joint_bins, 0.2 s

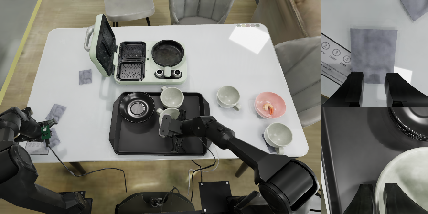R joints 34 91 -53 30 31 -66, 267 -40 103, 21 47 -86, 97 -22 12, 9. L joints 34 101 -61 -4 50 5, 270 470 60, 5 4 -100, 53 -85 0, 20. Camera 7 -13 856, 44 1 -90, -1 -100 -1

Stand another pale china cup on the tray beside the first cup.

128 138 135 144 118 108 0 128 128 128 128 128 128 61
